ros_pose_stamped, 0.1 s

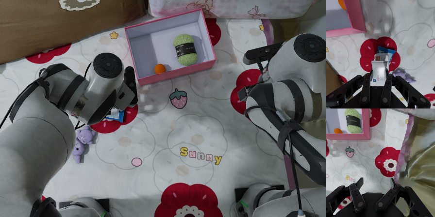R 343 -286 200, 0 0 -100, 18 -98 0, 89. L 391 211 94, 2 21 -98, -100 -6 -4, 42. Camera 113 26 1111, 22 -2 -97, -7 -100 0
right_pose: {position: {x: 0.3433, y: -0.2862, z: 0.1997}, orientation: {x: 0.996, y: 0.091, z: 0.001, w: 0.002}}
right_gripper: {position: 0.0891}
left_pose: {position: {x: 0.3912, y: 0.2109, z: 0.0944}, orientation: {x: -0.725, y: 0.681, z: 0.064, w: 0.085}}
left_gripper: {position: 0.0416}

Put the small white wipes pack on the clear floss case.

right_pose: {position: {x: 0.3432, y: -0.2862, z: 0.1997}, orientation: {x: 0.996, y: 0.091, z: 0.000, w: 0.002}}
right_gripper: {position: 0.0893}
left_pose: {position: {x: 0.3884, y: 0.2091, z: 0.0667}, orientation: {x: -0.736, y: 0.669, z: 0.067, w: 0.076}}
left_gripper: {position: 0.0209}
